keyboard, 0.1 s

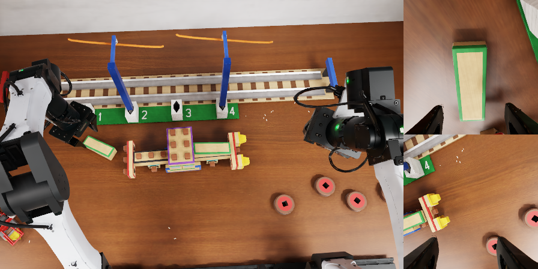R 238 642 262, -12 92 38, 92 25 -30, 48. L -307 833 329, 22 97 -11, 47 -1 88, 51. Camera 899, 0 93 37, 100 0 0

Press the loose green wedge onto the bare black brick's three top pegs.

L> x1
